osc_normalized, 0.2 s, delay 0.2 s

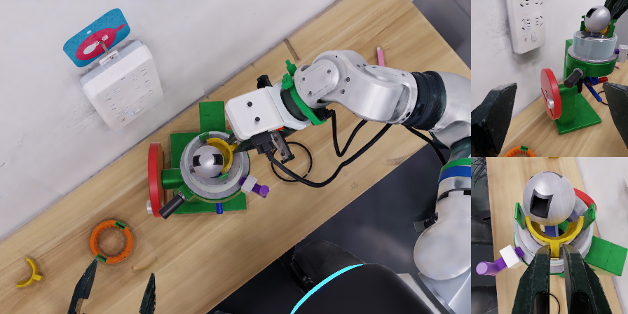R 275 -55 263, 13 71 -69, 98 -19 -1, 8. L 226 167 244, 62 -78 -5, -78 -62 0, 70. Camera 127 59 1050, 17 -12 -98, -60 -80 0

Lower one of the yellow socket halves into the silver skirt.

[-0.001, 0.003, -0.024, 0.000, 0.000, 0.000, 1.00, 0.000, 0.000, 0.000, 0.000, 0.000, 0.000, -0.77]
